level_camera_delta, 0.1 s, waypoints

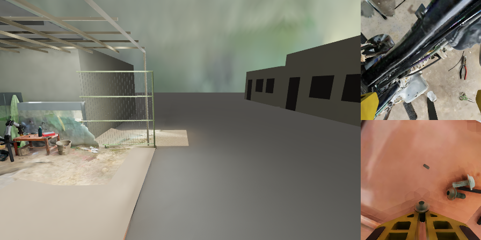R -3537 1143 3539, -13 97 22, 81 -2 58, 5. L -3995 868 2676, -38 90 21, 46 -1 89, 94. Camera 1173, 0 22 98, 100 0 0

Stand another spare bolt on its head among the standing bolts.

R494479502506471502495 L500500500500500500500
